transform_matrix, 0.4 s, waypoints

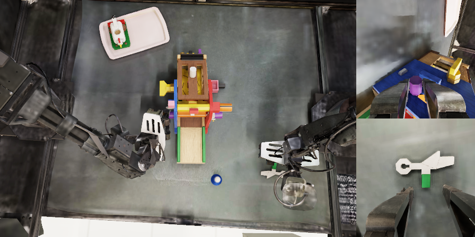R -131 -254 31, -18 2 -98, 10 99 0, 36. L -18 73 76, 76 -21 -61, 63 4 77, 19. Camera -225 26 863, 25 2 -97, 5 -100 0
right matrix: -0.978 0.102 -0.180 -0.131 0.099 0.995 0.023 -0.254 0.182 0.004 -0.983 0.031; gripper: 0.036
left matrix: 0.138 0.632 0.763 -0.018 0.977 0.041 -0.211 0.073 -0.165 0.774 -0.612 0.076; gripper: 0.019

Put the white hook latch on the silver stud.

right matrix: -0.979 0.093 -0.181 -0.134 0.091 0.996 0.022 -0.255 0.182 0.005 -0.983 0.021
left matrix: 0.159 0.525 0.836 -0.018 0.979 0.024 -0.201 0.074 -0.126 0.851 -0.510 0.083; gripper: 0.016
